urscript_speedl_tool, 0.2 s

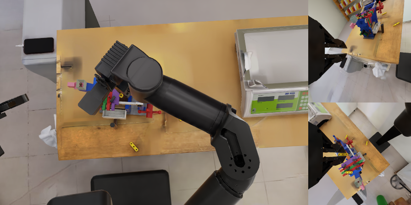R -100 841 219, -1 100 0, -80 -1 60, 12. L -454 893 204, 28 82 51, -90 41 -17, 21. Camera 1113, 0 98 21, 100 0 0

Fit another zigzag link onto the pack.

speedl(in_tool([0.002, 0.148, -0.027, 0.00, 0.01, -0.10]), a=5) # right
rq_move(255) # right
speedl(in_tool([0.000, 0.000, 0.000, 0.00, 0.00, 0.00]), a=5) # left
rq_move(203) # left
